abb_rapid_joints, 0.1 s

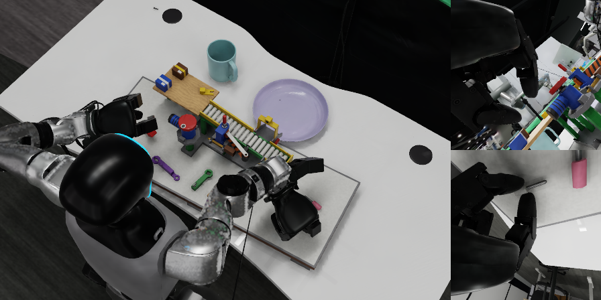R joints -66 8 -88 56 -59 69 -76, 294 -209 50, 11 0 -99, -11 -99 -2, 9, tips -8 77 128, -6 95 127, -48 45 62. L joints 4 76 -30 -12 73 7 54, 277 197 182, 86 0 -52, -14 96 -24, 24, tips 5 -73 130, 6 -101 130, -40 -46 63. Camera -286 -384 1383, 42 27 -86, 55 -84 0
T_ROB_R: MoveAbsJ [-66.1,7.8,-88.2,55.9,-58.5,68.9,-75.9], vmax, fine, tool0;
T_ROB_R: g_MoveTo 8.5;
T_ROB_R: Set_thumb [-8.1,76.8,128.4];
T_ROB_R: Set_index [-5.8,95.4,126.6];
T_ROB_R: Set_middle [-47.7,45.3,62.5];
T_ROB_L: MoveAbsJ [4.2,76.2,-29.9,-12.3,72.7,7.0,53.8], vmax, fine, tool0;
T_ROB_L: g_MoveTo 24.5;
T_ROB_L: Set_thumb [5.5,-72.9,130.4];
T_ROB_L: Set_index [6.5,-101.4,129.7];
T_ROB_L: Set_middle [-40.0,-46.1,63.0];

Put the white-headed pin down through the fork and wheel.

T_ROB_R: MoveAbsJ [-68.3,12.0,-82.3,46.3,-64.1,77.3,-66.7], vmax, fine, tool0;
T_ROB_R: g_MoveTo 0.0;
T_ROB_R: Set_index [-5.9,95.5,126.6];
T_ROB_L: g_MoveTo 22.3;
